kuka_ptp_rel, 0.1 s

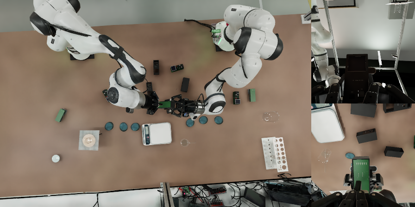R joints 70 9 -29 -113 45 141 109, 459 -2 325, 6 59 -81, -99 10 -1, 0. L joints -16 35 -9 -119 -109 87 -25, 461 38 269, -9 -95 30, 100 -9 0, 41. Camera 584 -39 1525, -11 1 -99, 7 100 0

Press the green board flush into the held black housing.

R: PTP_REL {A1 0.05, A2 0.03, A3 -0.07, A4 -0.03, A5 0.13, A6 0.00, A7 -0.11}
L: GRIP(1.3)
